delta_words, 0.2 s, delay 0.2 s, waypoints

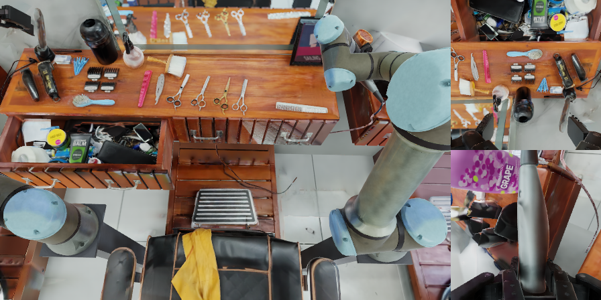R 484 790 716, 63 74 24, -71 67 -21, 35. L -487 502 552, 2 88 48, -100 0 3, 88. Camera 925, 2 90 44, 100 -2 0

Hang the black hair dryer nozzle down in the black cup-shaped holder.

R right 4 away 8 tipaway 5 cw 9 tipright 11 close 35
